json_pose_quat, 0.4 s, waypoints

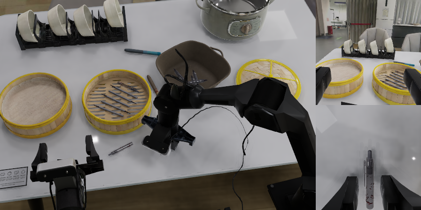R 256 24 12, -2 -2 -100, 62 79 -3, 24. L 182 290 202, 100 0 2, 0 -100 1, 90. Camera -298 165 966, 59 -12 -80, -18 -98 1
{"right": {"position": [0.256, 0.024, 0.012], "rotation": [0.005, -0.328, -0.945, 0.013], "gripper": 0.024}, "left": {"position": [0.182, 0.290, 0.202], "rotation": [0.003, 0.699, 0.005, 0.715], "gripper": 0.090}}

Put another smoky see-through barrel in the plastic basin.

{"right": {"position": [0.257, 0.023, 0.011], "rotation": [0.007, -0.330, -0.944, 0.014], "gripper": 0.020}}
